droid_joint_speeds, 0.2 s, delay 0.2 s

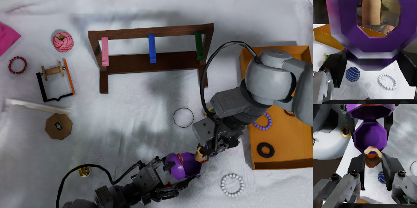R joints 37 53 -92 95 42 -12 -60, 368 -56 234, -30 33 -89, 88 46 -13, 23. L joints 85 -70 -14 -101 -12 -9 40, 341 -26 168, 51 -85 -12, -85 -52 13, 64. Camera 146 40 1229, 32 2 -95, 7 -100 0

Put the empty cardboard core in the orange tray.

[-0.16, -0.56, 0.00, 0.07, -0.16, -0.22, 0.23, 1.00, 0.00, 0.00, 0.00, 0.00, 0.00, 0.00, 0.00, 0.76]
